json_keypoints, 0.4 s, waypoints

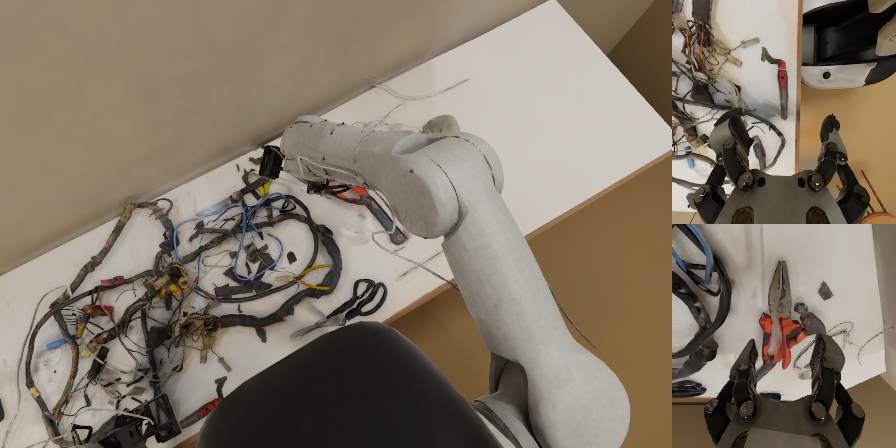R 541 -237 61, 18 -17 -97, 69 -68 24, 76. L 236 287 105, -2 -42 -91, -100 4 0, 99. Camera 170 -41 1006, 26 -16 -95, -53 -85 0
{"right": {"points": [519.8, -217.2, 177.7, 507.8, -204.7, 49.6, 574.4, -269.9, 73.0]}, "left": {"points": [237.8, 336.9, 214.1, 176.4, 289.0, 105.3, 295.1, 284.1, 105.2]}}

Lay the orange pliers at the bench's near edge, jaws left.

{"right": {"points": [522.3, -216.9, 171.4, 509.2, -204.4, 43.2, 576.4, -270.7, 66.7]}, "left": {"points": [237.9, 336.9, 214.1, 176.0, 288.9, 105.3, 295.5, 284.2, 105.1]}}
